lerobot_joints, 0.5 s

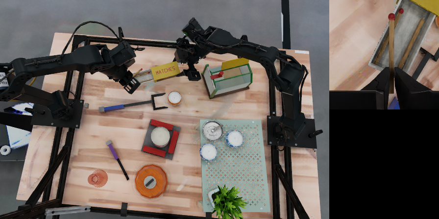R joints -34 124 96 -37 -30 -48, 213 5 104, -21 57 -79, -94 -35 -1, 58. L joints 29 78 55 -45 1 -19, 139 193 133, 15 -31 -94, -68 -72 13, 5. Camera -200 25 1005, 25 2 -97, 9 -100 1
{"right_j1.pos": -34.5, "right_j2.pos": 124.3, "right_j3.pos": 96.2, "right_j4.pos": -37.2, "right_j5.pos": -30.0, "right_j6.pos": -48.1, "right_grip.pos": 73, "left_j1.pos": 28.6, "left_j2.pos": 77.5, "left_j3.pos": 54.7, "left_j4.pos": -45.4, "left_j5.pos": 1.3, "left_j6.pos": -19.2, "left_grip.pos": 6}

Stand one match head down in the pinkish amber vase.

{"right_j1.pos": -34.5, "right_j2.pos": 124.3, "right_j3.pos": 96.2, "right_j4.pos": -37.2, "right_j5.pos": -30.0, "right_j6.pos": -48.1, "right_grip.pos": 58, "left_j1.pos": 28.7, "left_j2.pos": 74.1, "left_j3.pos": 52.0, "left_j4.pos": -46.4, "left_j5.pos": 0.4, "left_j6.pos": -40.5, "left_grip.pos": 0}
